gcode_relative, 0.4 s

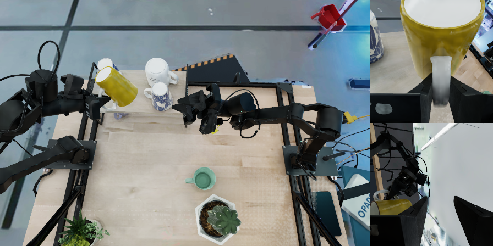R 97 35 359, -16 88 45, 3 -45 89, 35. L 145 282 289, 46 -69 -56, -55 -71 44, 13. Camera -171 5 899, 36 2 -93, 3 -100 -1

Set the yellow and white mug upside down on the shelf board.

T1 G91 G1 X0.0 Y0.0 Z0.0 A0.0 B0.0 C0.0 S35.8
T2 G91 G1 X9.2 Y12.2 Z-15.7 A8.5 B-3.2 C-1.9 S0.0
